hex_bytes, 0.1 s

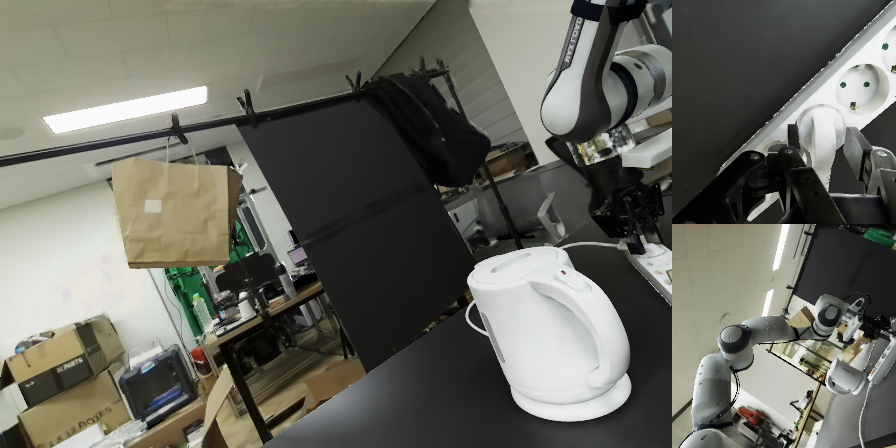R 485 265 590, 0 100 0, -98 0 -21, 39. Camera 326, 0 0 100, 91 42 0

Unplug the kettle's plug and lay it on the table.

7FB7FF7FC800800800FFF
